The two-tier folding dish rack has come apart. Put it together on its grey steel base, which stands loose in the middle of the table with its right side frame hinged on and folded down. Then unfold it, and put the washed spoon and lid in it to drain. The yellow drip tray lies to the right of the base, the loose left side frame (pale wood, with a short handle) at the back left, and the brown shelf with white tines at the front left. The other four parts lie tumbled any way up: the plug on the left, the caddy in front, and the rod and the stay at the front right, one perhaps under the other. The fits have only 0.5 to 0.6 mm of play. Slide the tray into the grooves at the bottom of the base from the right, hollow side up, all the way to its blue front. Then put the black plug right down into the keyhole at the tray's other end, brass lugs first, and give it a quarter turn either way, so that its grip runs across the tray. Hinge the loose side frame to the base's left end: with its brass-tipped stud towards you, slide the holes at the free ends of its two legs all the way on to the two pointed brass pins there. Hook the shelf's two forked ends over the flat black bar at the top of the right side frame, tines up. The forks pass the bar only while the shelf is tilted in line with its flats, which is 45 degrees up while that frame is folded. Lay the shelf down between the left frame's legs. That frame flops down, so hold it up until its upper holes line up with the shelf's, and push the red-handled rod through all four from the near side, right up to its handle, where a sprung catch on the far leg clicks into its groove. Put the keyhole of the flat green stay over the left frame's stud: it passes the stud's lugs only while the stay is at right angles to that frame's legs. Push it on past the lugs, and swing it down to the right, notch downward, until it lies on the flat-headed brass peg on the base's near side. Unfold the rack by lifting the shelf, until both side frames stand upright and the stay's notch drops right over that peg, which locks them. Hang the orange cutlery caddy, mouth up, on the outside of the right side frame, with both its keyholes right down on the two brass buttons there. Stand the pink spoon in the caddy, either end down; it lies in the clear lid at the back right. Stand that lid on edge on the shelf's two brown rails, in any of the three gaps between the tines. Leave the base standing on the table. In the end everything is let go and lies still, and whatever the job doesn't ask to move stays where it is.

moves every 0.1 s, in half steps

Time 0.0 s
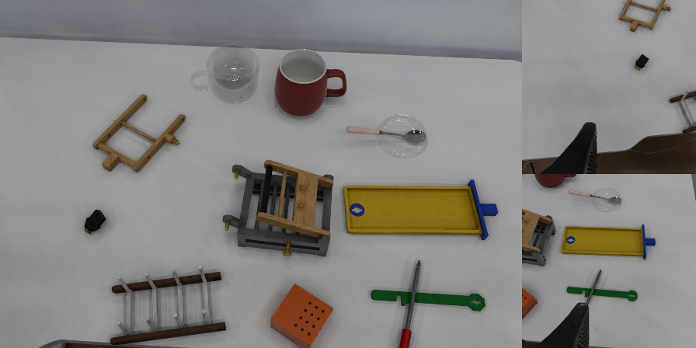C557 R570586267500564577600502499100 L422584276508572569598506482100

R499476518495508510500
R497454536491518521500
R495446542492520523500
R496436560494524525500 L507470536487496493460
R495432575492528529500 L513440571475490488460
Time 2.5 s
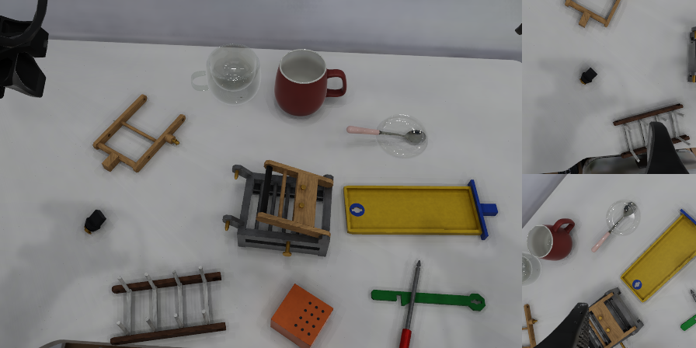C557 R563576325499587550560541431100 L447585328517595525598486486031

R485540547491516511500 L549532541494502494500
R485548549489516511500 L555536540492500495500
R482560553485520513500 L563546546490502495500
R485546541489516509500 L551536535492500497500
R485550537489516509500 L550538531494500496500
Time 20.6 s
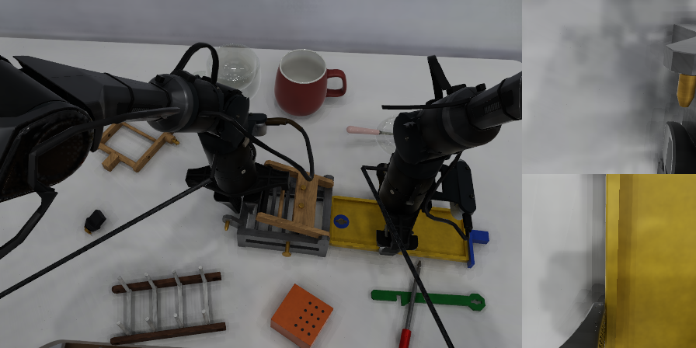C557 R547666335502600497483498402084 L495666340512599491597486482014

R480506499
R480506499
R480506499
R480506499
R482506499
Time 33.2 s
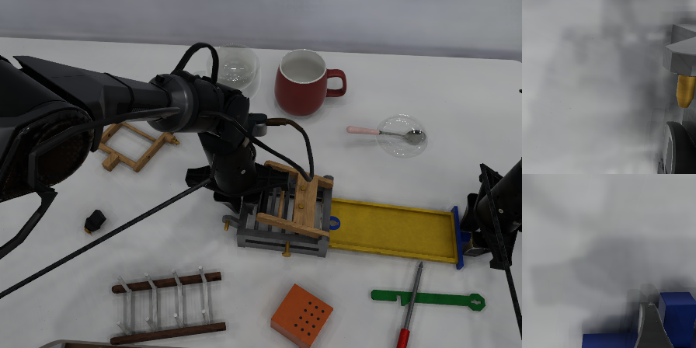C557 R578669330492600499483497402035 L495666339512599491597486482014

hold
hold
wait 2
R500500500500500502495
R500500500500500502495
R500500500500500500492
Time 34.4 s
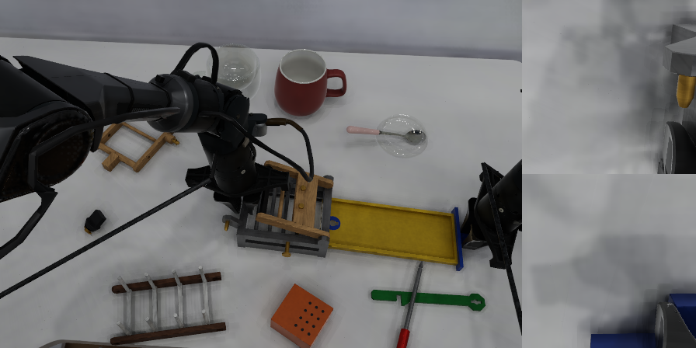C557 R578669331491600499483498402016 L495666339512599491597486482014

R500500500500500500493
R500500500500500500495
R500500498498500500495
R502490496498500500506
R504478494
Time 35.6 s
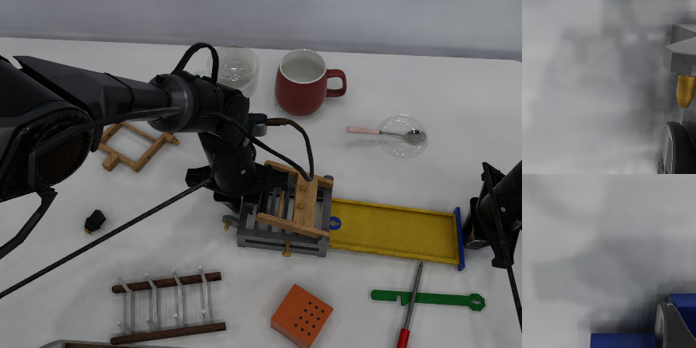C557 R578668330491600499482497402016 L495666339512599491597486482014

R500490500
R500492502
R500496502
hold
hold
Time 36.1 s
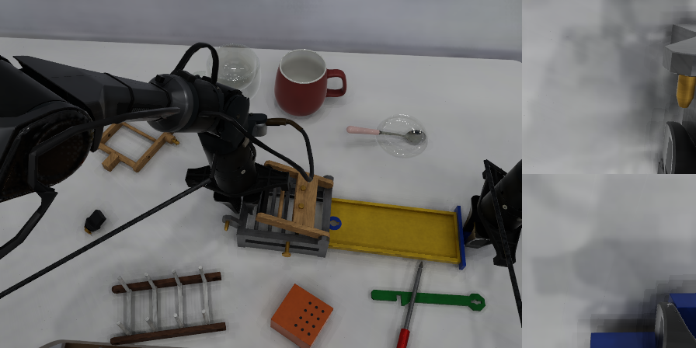C557 R578667330491600499482497402016 L495666339512599491597486482014

R492500501
R484500503
R480498503
R476498506502500500500
R476500506
R476500506
R478502504
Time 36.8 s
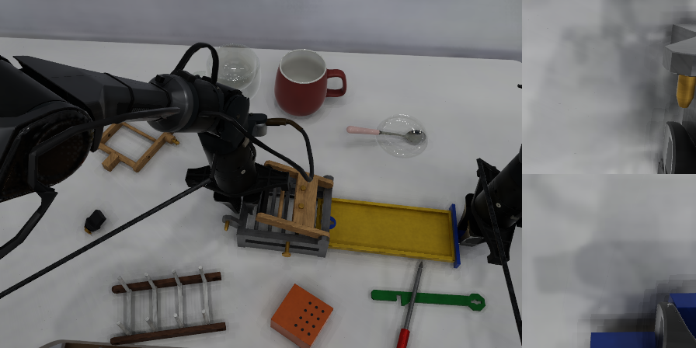C557 R576667331491600499483497402016 L495666339512599491597486482014

R476502504
R478502504
R484502503
R488502503
R490502503
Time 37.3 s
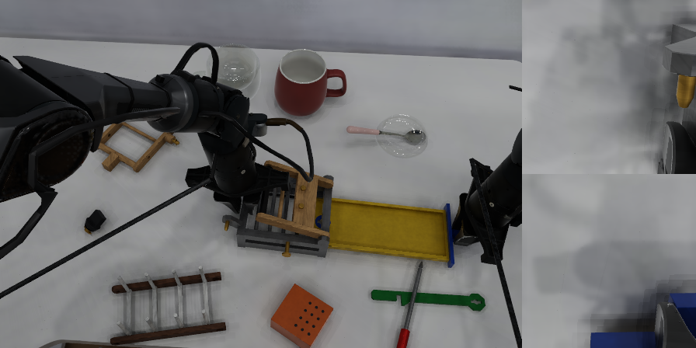C557 R574667331491600499483497402016 L495666339512599491597486482014

R490502503
R492502503
R496502502
hold
hold
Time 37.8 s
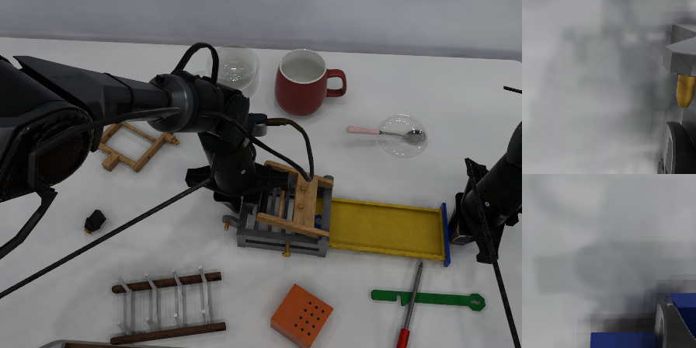C557 R573667331491600499483497402016 L495666339512599491597486482014

hold
R484502501
R466504500
R450502502
R442502500498498500500
R430502505
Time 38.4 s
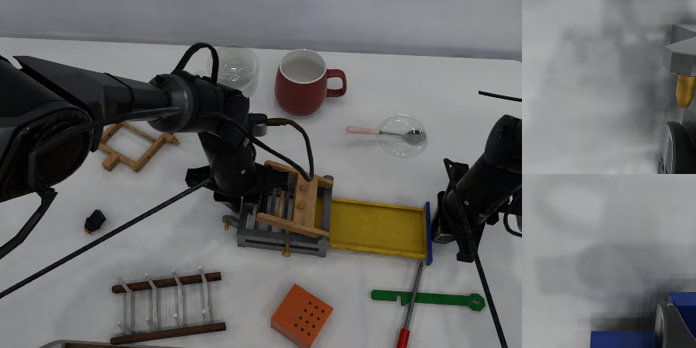C557 R565667332491600500482498402016 L495666339512599491597486482014

R422502510
R416502510
R416502510
R418502508
R420502510
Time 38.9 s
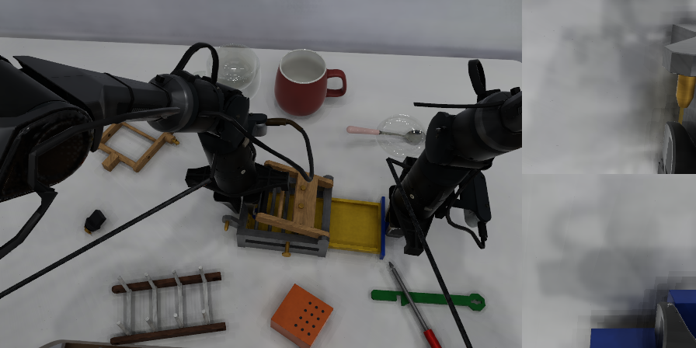C557 R548667335491600500483498402016 L495666339512599491597486482014

R448502506
R454502503
R456502503
R456502505
R468502502
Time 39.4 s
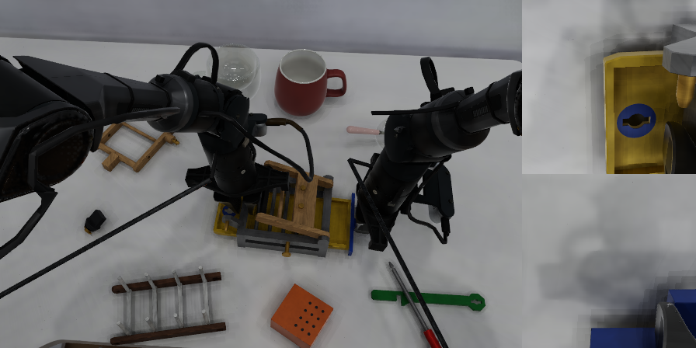C557 R537667336491600500483498402016 L495666339512599491597486482014

R476502502
R480502501
R478502502
R480502501
R486502501
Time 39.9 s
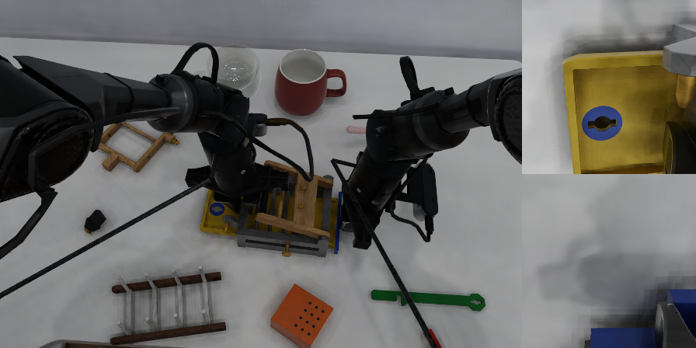C557 R532667337491600500482498402016 L495666339512599491597486482014

R486502501
R486502501
R486502501
R488502501
R494502500
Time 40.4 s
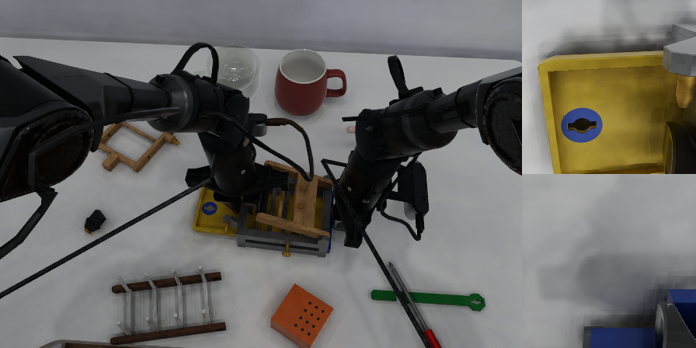C557 R530667337491600499482498402016 L495666339512599491597486482014

hold
hold
hold
hold
hold
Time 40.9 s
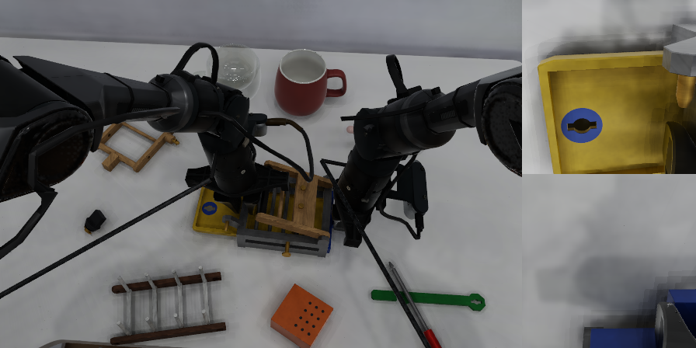C557 R530667337492600499483497402016 L495666339512599491597486482014

hold
hold
R502502504500496500500 L500498498500496500490
R507502508500492500500 L498498498500492500490
R509502511500490500500 L498498498500488500490
R511502509500492500500 L498498498502490500490
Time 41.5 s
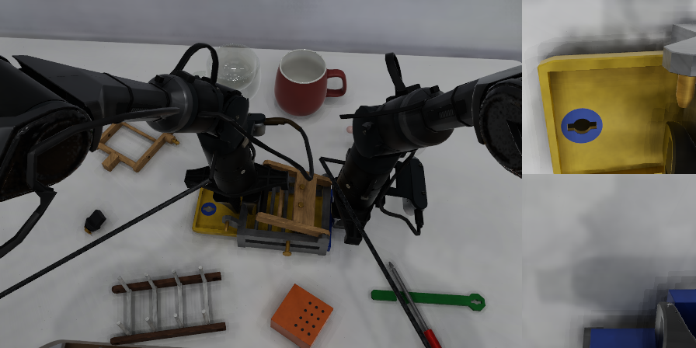C557 R530667338492600499486497401016 L495666339512599491598487485014

R510502505 L500498498500494500490
R510502501
R512502499
R512502499
R510502499
R508502497
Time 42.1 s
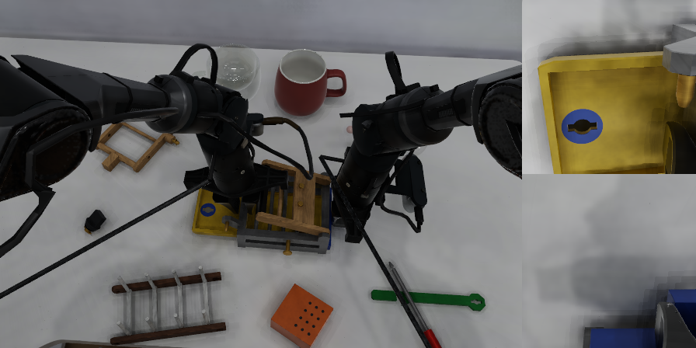C557 R529667339492600499487498401016 L495666339512599492598487486014

R506502498
R506502498
R506502498
R506502498
R504502498
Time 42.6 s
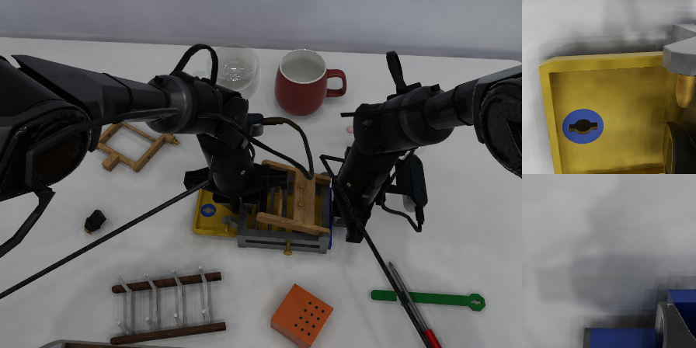C557 R530667339492600499488498401016 L495666339512599492598487487014

R504502498
R504502498
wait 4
R502502498500500500524 L500500500500500500517
R502502498500500500524 L500500500500500500517
R498500500500502500514 L500500500500500500512
R492496505 L502506500
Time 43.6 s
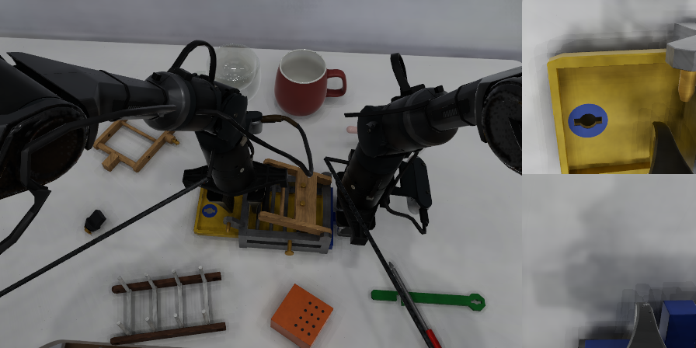C557 R531668338492600498488497401040 L495664339512599491598487487028

R492496505 L502506500
R492496505 L502506500
R494496504 L502506500
R514464501 L492462501
R532434496 L480416499500500502500
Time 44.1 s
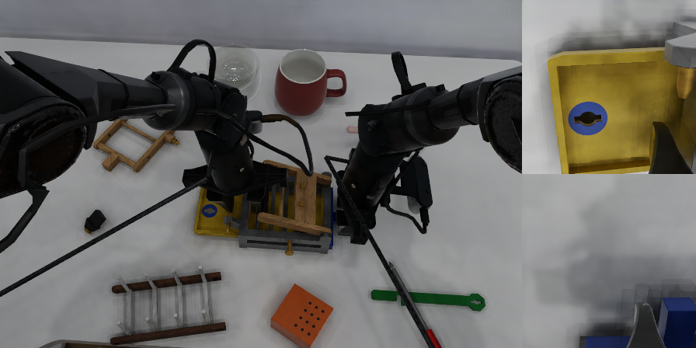C557 R532666338492600498487497401040 L495662339513599492598486487029

R545420483 L472412500500502502500
R556424476 L462430499496506504500
R560432468 L449462494493508509500
R542454473 L447488490491508511500
R542454473 L437498492491512513513
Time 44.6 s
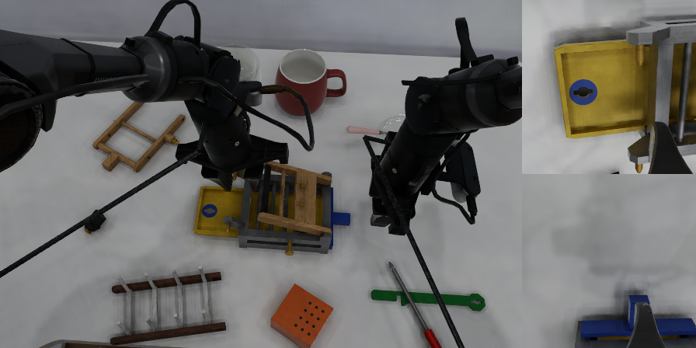C557 R541652335491600499486498401040 L494650340515599494597485483032

R548450471 L425502495493518513513
R558440466 L417504494493522515506
R544454475 L427502495493518513500
R544452475 L423506495493520513500
R548448471 L414510496491524515500
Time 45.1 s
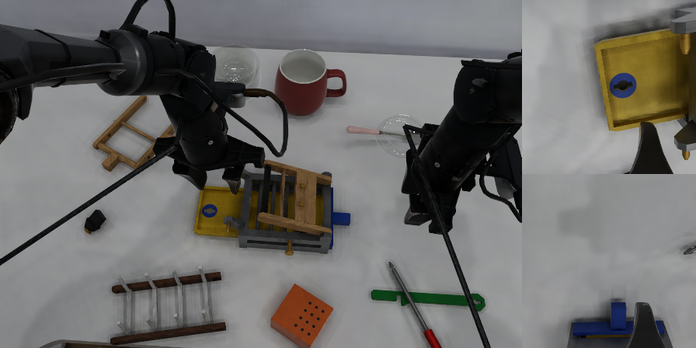C557 R550642330491600499486498401040 L486650340510599491595487472041

R556440464 L405514495491530515500
R544454471 L419512494491524515500
R525476482 L409512492491526515500
R509490489 L399514491491532517500
R503496492 L403514491491532515500
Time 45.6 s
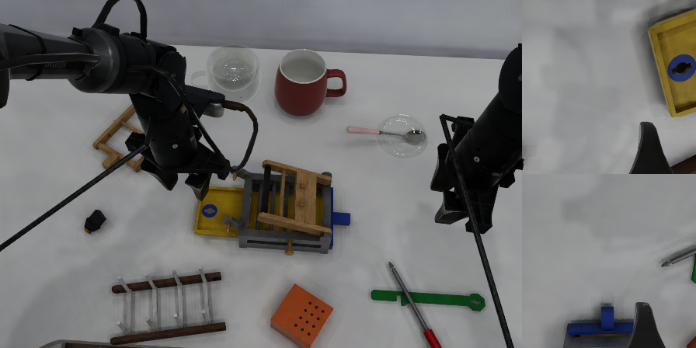C557 R556635327491600499487498401040 L473652340503599488589492455041

R503496492 L397516493491534515500
R503496492 L391516494491536517500
R503498492 L403512493493532515500
R502498494 L403512493493532515500
L403512493491532515500
